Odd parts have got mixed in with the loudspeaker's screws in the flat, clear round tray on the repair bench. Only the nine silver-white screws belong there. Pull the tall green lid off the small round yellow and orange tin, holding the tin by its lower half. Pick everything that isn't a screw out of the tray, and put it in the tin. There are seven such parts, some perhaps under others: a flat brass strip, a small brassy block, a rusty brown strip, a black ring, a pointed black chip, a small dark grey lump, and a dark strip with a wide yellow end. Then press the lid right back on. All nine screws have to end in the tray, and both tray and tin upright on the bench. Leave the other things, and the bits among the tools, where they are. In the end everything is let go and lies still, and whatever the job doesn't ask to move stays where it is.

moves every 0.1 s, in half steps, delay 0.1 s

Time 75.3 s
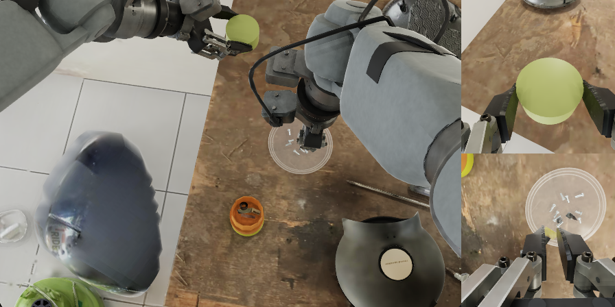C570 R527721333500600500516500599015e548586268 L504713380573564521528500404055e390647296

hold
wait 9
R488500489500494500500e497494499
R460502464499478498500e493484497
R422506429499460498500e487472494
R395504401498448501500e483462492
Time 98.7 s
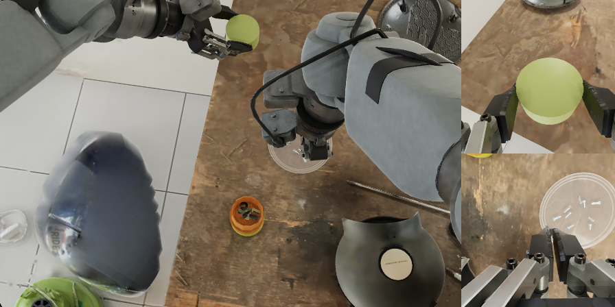C570 R525721328500600501494499600007e550584265 L504713380573564521528500404055e390647296

R393502395e462446496
R415502384496498498500e462448493
R455500410497500495500e474464493
R482500457e489484498
R497500488
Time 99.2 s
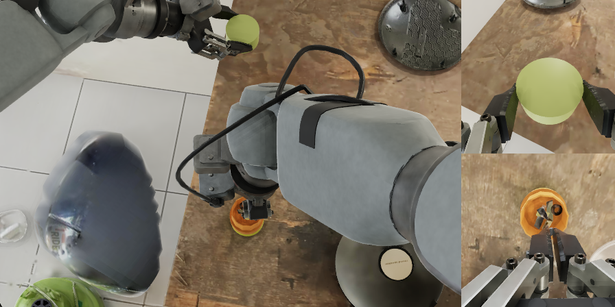C570 R505721307500600500493500600007e543574264 L504713380573564521528500404055e390647296

hold
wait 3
R498510501
R500520500
R500528500
R500528500
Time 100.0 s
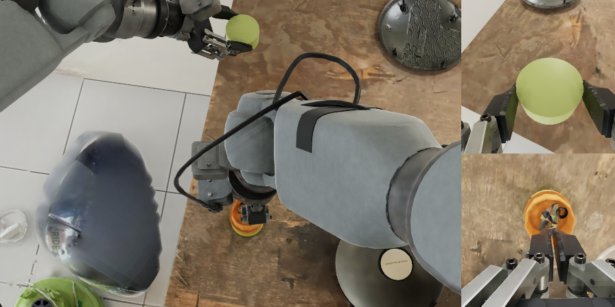C570 R505724307500600500494500600007e542575265 L504713380573564521528500404055e390647296

R500518500498498501514
R500508500498498501505
hold
hold
hold
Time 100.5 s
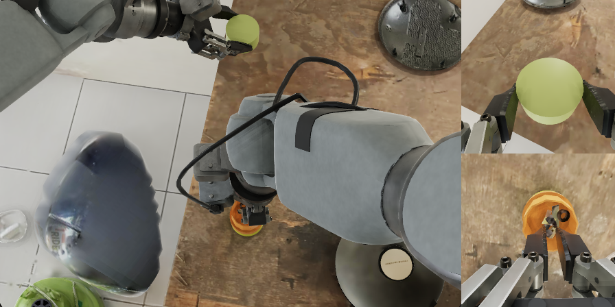C570 R505726307500600500493500600013e542577267 L504713380573564521528500404055e390647296

hold
hold
R500488500
R500476500
R499468503502500499513
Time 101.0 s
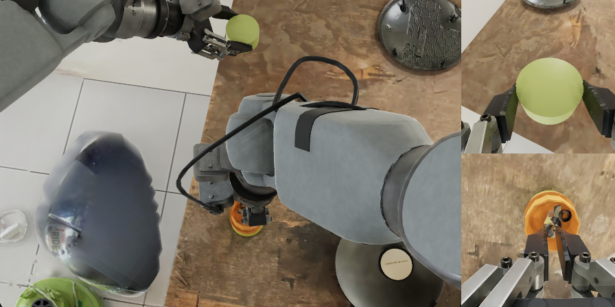C570 R505725306500600499493501600013e542576266 L504713380573564521528500404055e390647296

R498468501502500499513
R497480499500500500510
R498492501
hold
hold
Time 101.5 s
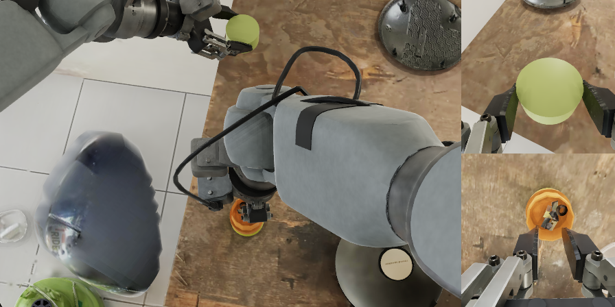C570 R505720307500600500493500600025e542574265 L504713380573564521528500404055e390647296

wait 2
R504498510e503502498
R512498535501502502500e505508504
R529500569502502503500e504520510
R552498593502502503500e505528516
R572496606e505534518
R586492606e505536518
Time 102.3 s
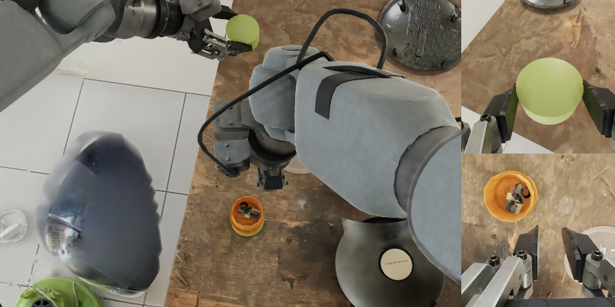C570 R512719320498600499493500600025e543577266 L504713380573564521528500404055e390647296

R594488597e505536518
R594488580502502496500e504534514
R580490558501502494500e503528512
R550494534e503518508
R524498516e500508504
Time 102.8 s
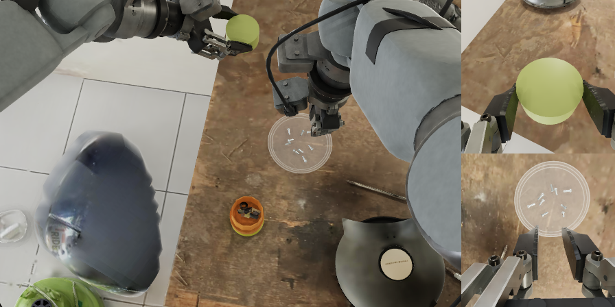C570 R532716339499600500493500600025e544585270 L504713380573564521528500404055e390647296

R507502503
hold
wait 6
L501502494e497502499
L505508478e491506496
L509518454498504501490e477514491
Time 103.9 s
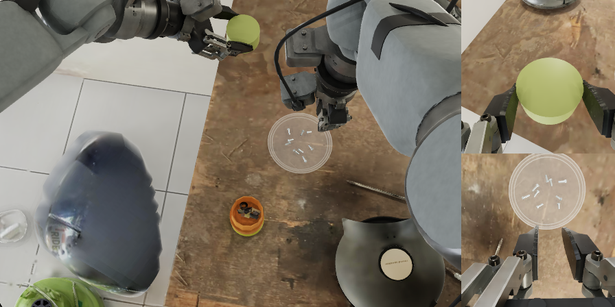C570 R533716340500600500493500600025e544586270 L505713379574564522528500404055e388648296

L514526425498508501490e468520487
L517524404500508500490e456524483
L517524381498510501490e448526478
L517522362498512501490e445526473
L512514350500512500490e441526471
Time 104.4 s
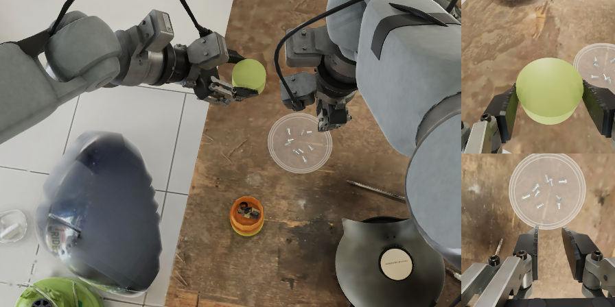C570 R533716340500600500493500600025e544586270 L508719355574565517522501403055e377653291

L508508344499514498490e442524468
L504500341499514498490e445522469
L499494349499512498490e449518468
L497488360499510498490e455514470
L494486383499508498490e462510474
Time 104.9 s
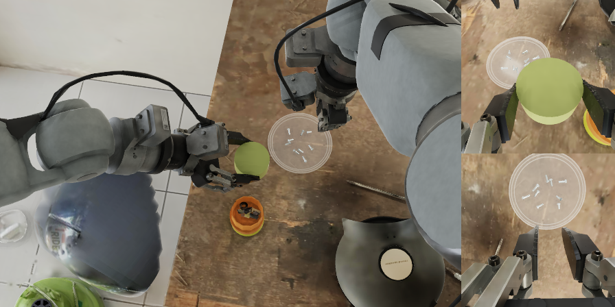C570 R533716340500600500493500600025e544586270 L507719320575565511514501401055e365658284

L494486409499508498490e471508480
L495492444e483504487
L498496478e492502495
L498500494
hold
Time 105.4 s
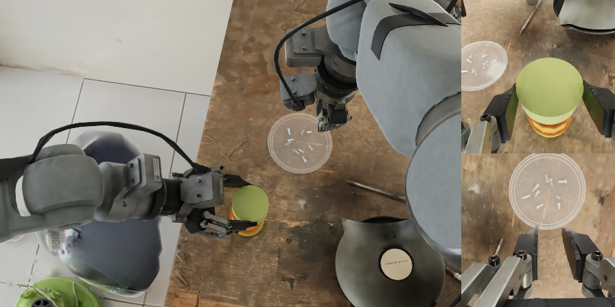C570 R533716340500600500493500600025e544586270 L507717307576564508510501401055e360659281

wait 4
L499506498
L498512497
L497516495
L496512498e499478513
L498512501e502472518
L498514504
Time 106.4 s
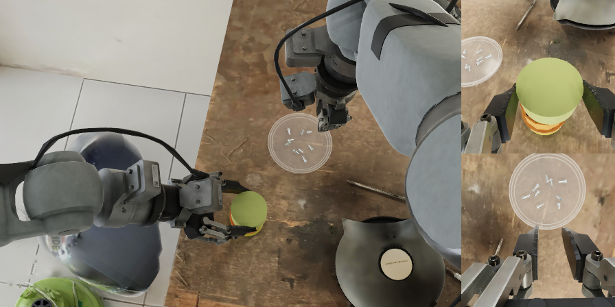C570 R533716340500600500493500600025e544586270 L506719306576564508510500401055e360658282

L499516503
L501516502
L500512500e504486510
L499512498e503482512
L501512502
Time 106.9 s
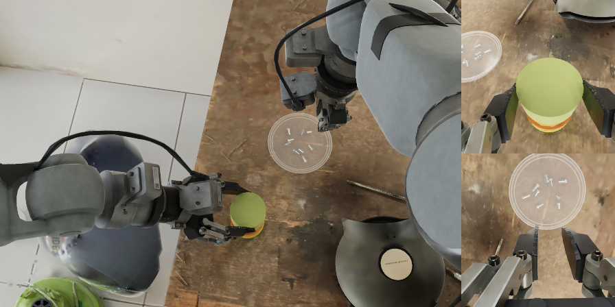C570 R533716340500600500493500600025e544586270 L506723306576564508510500401055e360656283

L501514502
L501514502
L501516502
L500516500e505492508
L500508500e505490508
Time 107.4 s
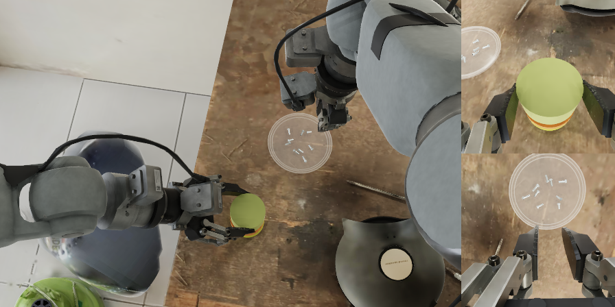C570 R533716340500600500493500600025e544586270 L506726307576564508511500401055e361656284

hold
hold
hold
L498506501
L497512502
L494516502
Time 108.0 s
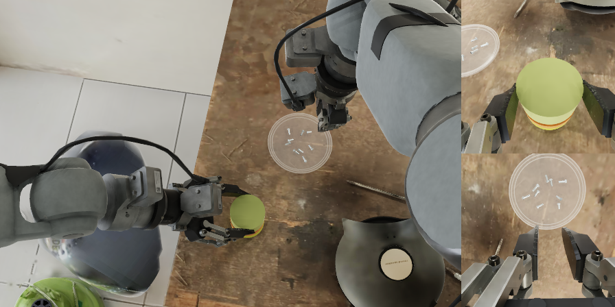C570 R533716340500600500493500600025e544586270 L506727307576564508510501401055e361655284

L492522498
L491520496
L488524496
L485530495
L485530495
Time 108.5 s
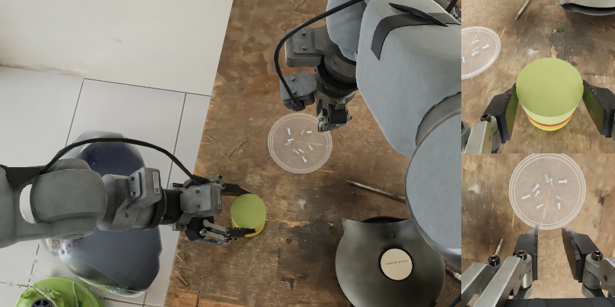C570 R533716340500600500493500600025e544586270 L506727307578562509510501401055e361655284

L483534496
L481538496496500505490
L483530496
L483530496499498506490
L482530495499498506490
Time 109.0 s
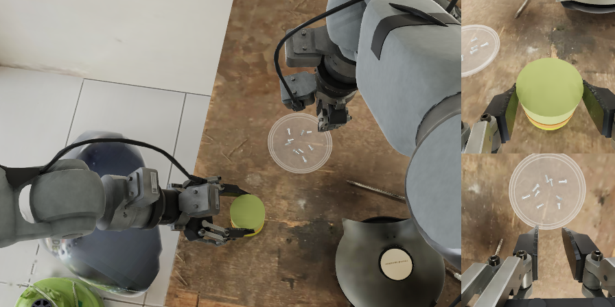C570 R533716340500600500493500600025e544586270 L506728307578562508510501400055e361655284

L482530495497500507490e499494503
L482530495497500507490e500494504
L482530495498500508490
L482530495498498508490
L482530495497498507490
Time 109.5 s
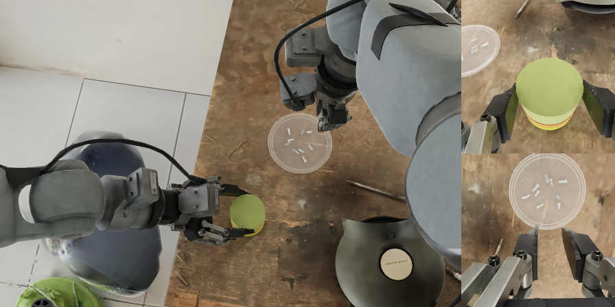C570 R533716340500600500493500600025e544586270 L506728307578562509510501401055e361654284

L484530494497500507490
L484530494497500507490
L482530495496500509522
L482530495496500512522
L485512495498500508520
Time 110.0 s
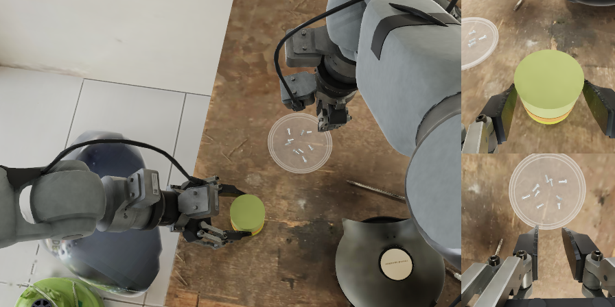C570 R533716340500600500493500600025e544586270 L503733306575566507511499401072e360653284

L494484499500500500509
L467454497500500500514
L443428496500500500511
L437408497502500499517
L436408493502500499512
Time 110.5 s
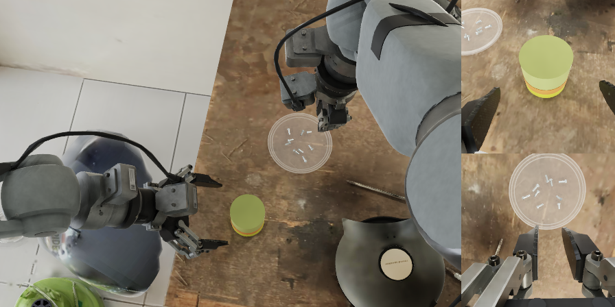C570 R533716340500600500493500600025e544586270 L493721306574567508511499401092e352648282

L465442494501502497508e459454488
L493478497e489476502
L500500496
L500500496
hold
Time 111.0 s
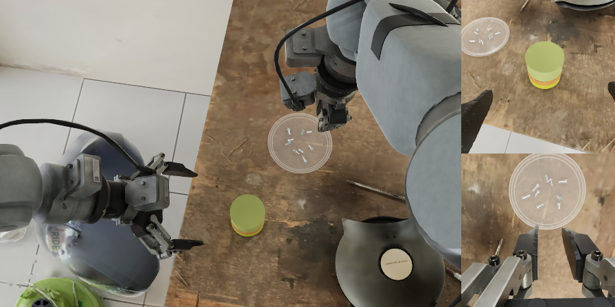C570 R533716340500600500493500600025e544586270 L488714305574567507511499401100e345641280

hold
hold
hold
hold
hold
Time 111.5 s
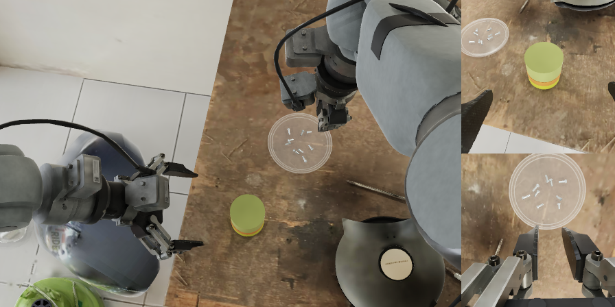C570 R533716340500600500493500600025e544586270 L488714305574566507510499401100e345641280

hold
hold
hold
hold
hold
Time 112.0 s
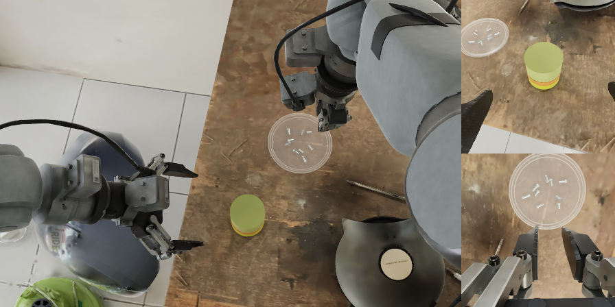C570 R533716340500600500493500600025e544586270 L488714305574566507510499401100e345641280

done
